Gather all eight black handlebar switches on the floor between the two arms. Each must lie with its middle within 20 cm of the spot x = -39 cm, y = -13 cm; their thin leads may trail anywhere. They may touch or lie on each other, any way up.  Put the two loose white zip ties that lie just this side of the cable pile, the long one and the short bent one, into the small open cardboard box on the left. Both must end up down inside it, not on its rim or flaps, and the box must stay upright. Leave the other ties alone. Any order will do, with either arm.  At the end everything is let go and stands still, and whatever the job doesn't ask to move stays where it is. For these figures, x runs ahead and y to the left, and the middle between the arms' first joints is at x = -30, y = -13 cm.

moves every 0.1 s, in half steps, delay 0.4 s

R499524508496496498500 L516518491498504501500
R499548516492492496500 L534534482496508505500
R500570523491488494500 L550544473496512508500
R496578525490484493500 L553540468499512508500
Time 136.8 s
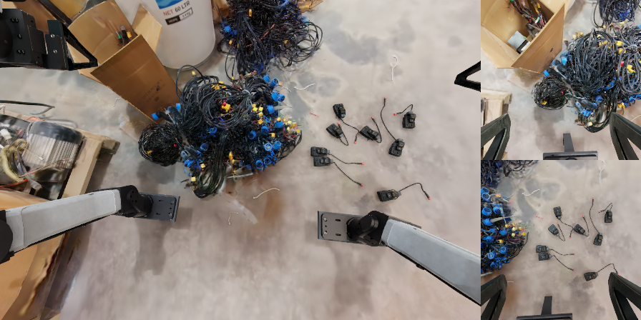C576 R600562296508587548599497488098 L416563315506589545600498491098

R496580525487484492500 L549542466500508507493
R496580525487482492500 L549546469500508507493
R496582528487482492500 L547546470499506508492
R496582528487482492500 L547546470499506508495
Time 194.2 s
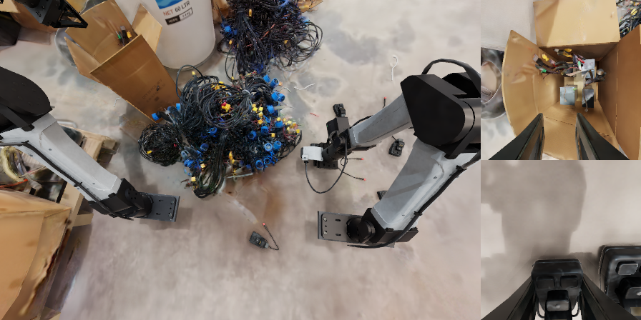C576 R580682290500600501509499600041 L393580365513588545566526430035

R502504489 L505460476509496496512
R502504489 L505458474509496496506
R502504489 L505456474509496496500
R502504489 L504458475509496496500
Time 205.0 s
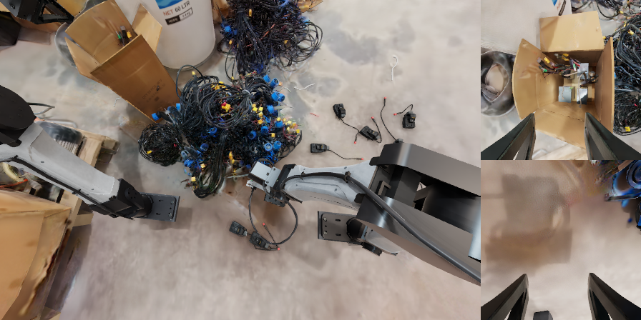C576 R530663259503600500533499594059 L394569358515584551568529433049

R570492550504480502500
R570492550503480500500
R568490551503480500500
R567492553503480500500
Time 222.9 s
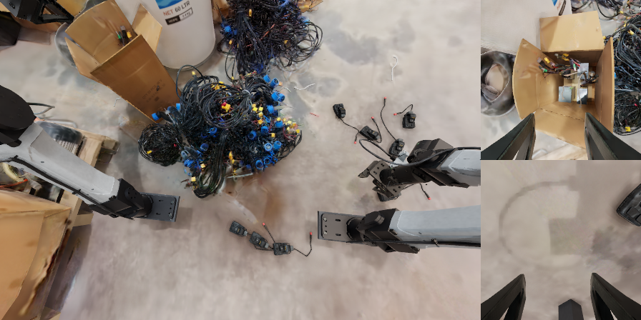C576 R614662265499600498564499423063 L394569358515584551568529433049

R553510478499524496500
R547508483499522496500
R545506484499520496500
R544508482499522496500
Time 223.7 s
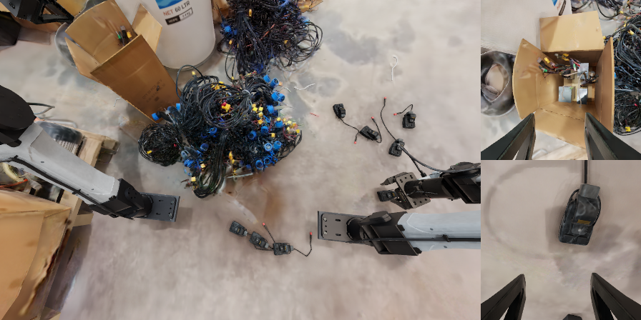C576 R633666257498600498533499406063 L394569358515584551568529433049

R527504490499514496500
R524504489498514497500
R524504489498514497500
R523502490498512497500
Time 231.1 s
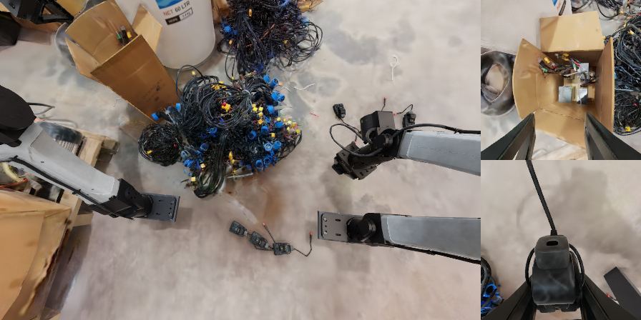C576 R581652278502600497559497420041 L394569358515584551568529433050

R421494464501492502490
R424494462501494502490
R426494458500494500490
R427494455498494501490
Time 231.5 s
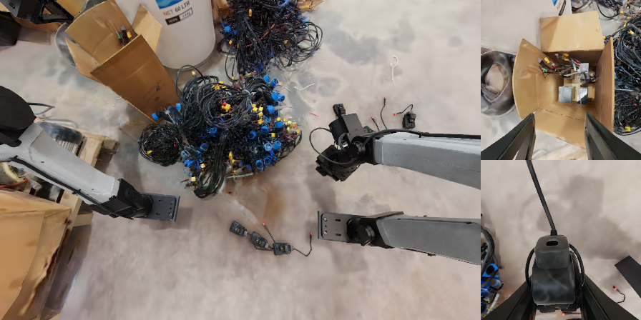C576 R566652275502600498567497426041 L394569358515584551568529433050

R428494457501492502490
R426494461501492502490
R423494463498492501490
R419494465498492501490
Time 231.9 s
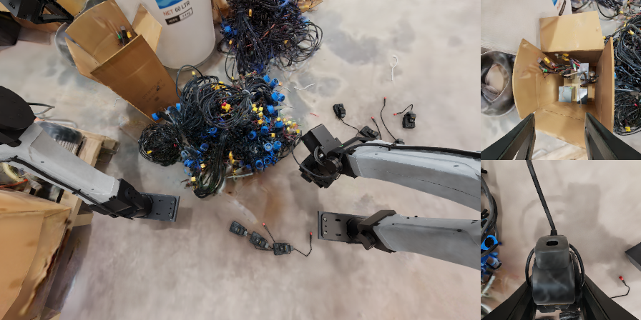C576 R554652270503600498573497432041 L394569358515584551568529433050

R420494463498492501490
R423494460500492500490
R423494460500492500490
R423494460500490500490
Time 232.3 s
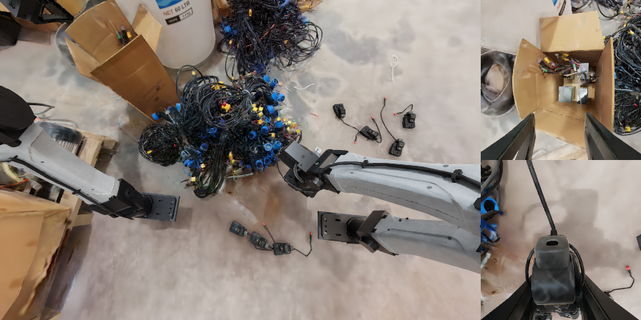C576 R542652263503600499579497438041 L394569358515584551568529433050

R423494460500490500490
R423494460500488500490
R423494460500488500490
R423494460500488500490
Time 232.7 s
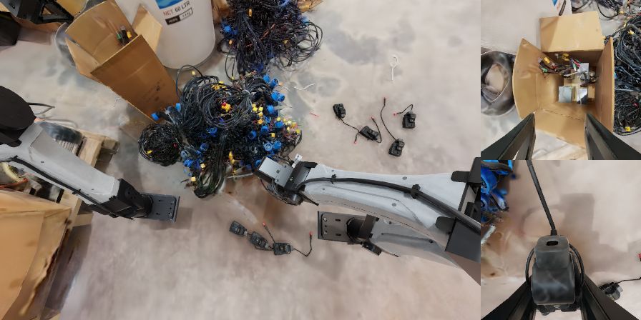C576 R529652257503600499584497445041 L394569358515584551568529433050

R425494459500488500490
R425496459500486500490
R426506458500486500490
R427514459500486500490
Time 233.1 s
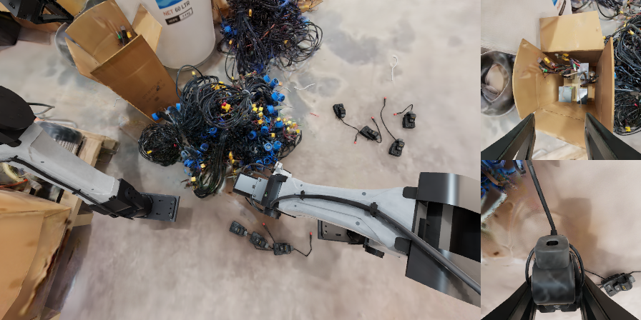C576 R516652250503600499588497452041 L394569358515584551568529433050

R434530462499486498490
R439538465499486498490
R445548466499488498490
R447552465499488498490
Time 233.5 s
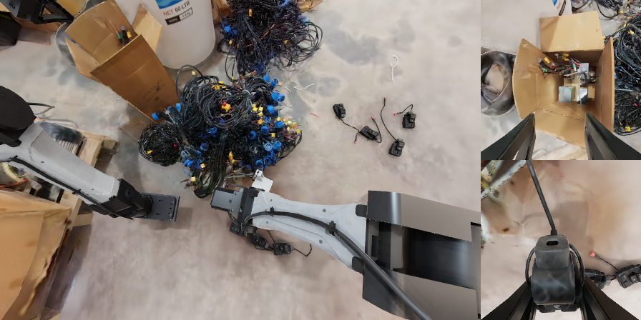C576 R501654243502600500592498461041 L394569358515584551568529433050

R450558470498490501490
R459558475500492503490
R474544482498494501490
R485536486
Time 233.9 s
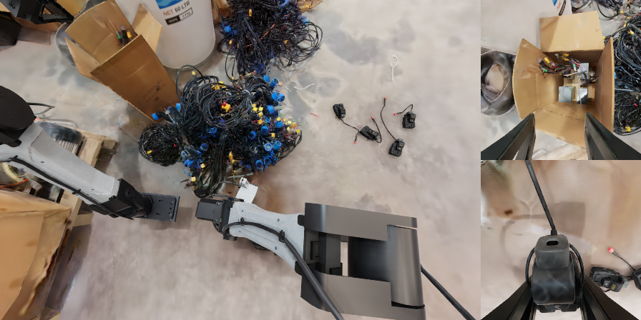C576 R494662239505600500594495466041 L394569358515584551568529433050

R486532491
R486530491
R493528490
R493518490
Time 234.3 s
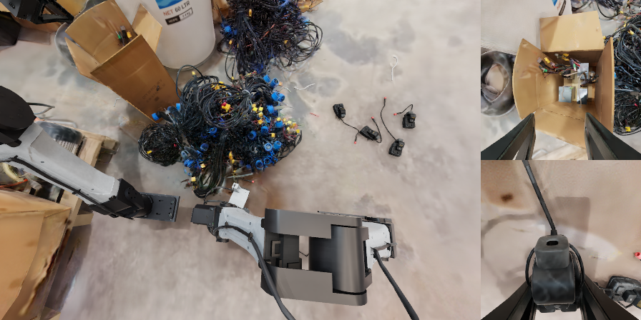C576 R489672236505600500595495470041 L394569358515584551568529433050

R493514490
R490512490
R490514490
R491516492
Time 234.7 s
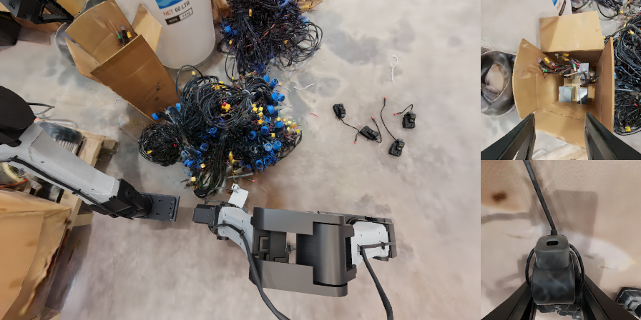C576 R489678236505600500595495470041 L394569358515584551568529433050

R493516490
R493510490
R493504490
R491498492
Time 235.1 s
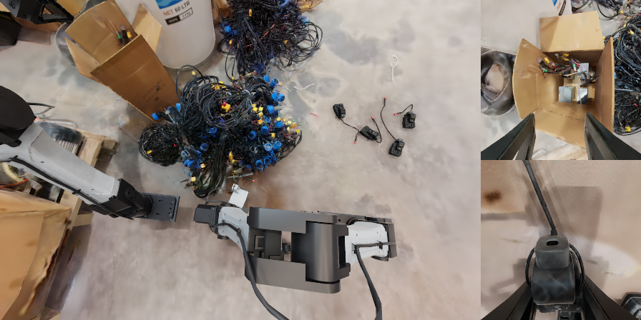C576 R488680236505600500595496470041 L394569358515584551568529433050

R491498492
R491498492500496503518
R491498492500496503518
R494498492500498500515
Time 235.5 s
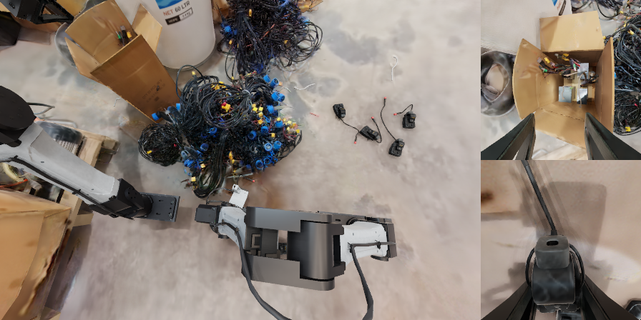C576 R489682236505600500595495470041 L394569358515584551568529433050

R496498495
hold
R504502499
R504504499
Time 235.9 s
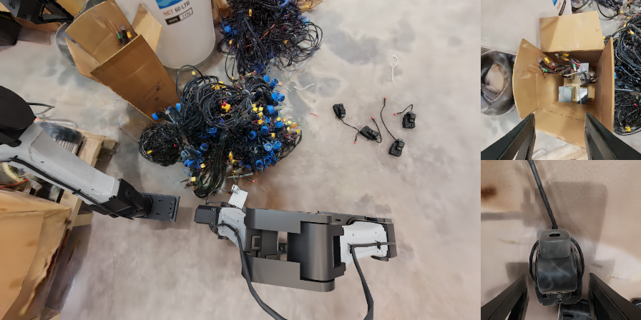C576 R488681235504600500596496471057 L394569358515584551568529433050

R504504499
R504502499
hold
hold
hold
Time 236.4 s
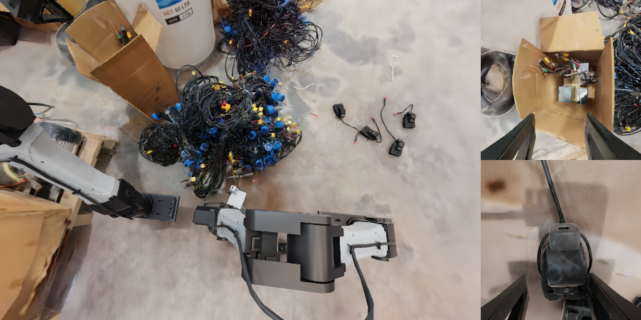C576 R487681235503600500596497471057 L394569358515584551568529433050

R501472502
R504444502
R511404512500496503500
R512366523500492510500
R529366536500488513500
R546388545500484510500
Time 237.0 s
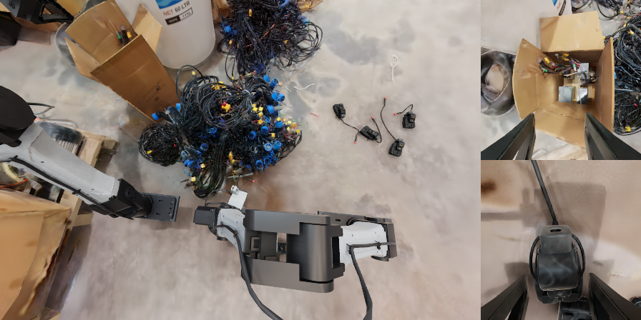C576 R489681235506600500596494471057 L394569358515584551568529433050

R567424550501482504500
R573446548501480502500
R576462548501480502500
R575470551500478503500
